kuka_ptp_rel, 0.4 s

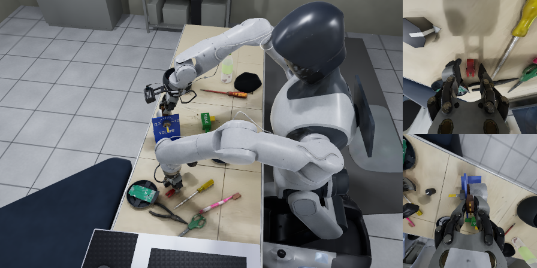R joints 48 -88 -55 -67 61 12 48, 582 -64 189, 38 11 -92, 38 -93 5, 15. L joints -36 -77 68 -75 58 -45 20, 490 217 23, -1 -1 -100, -78 62 0, 36. Camera 291 835 1122, 9 -64 -76, -99 -15 1

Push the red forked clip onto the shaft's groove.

R: GRIP(0.0)
L: PTP_REL {A1 0.27, A2 -2.98, A3 3.89, A4 0.61, A5 -2.64, A6 2.95, A7 1.64}
L: GRIP(35.8)
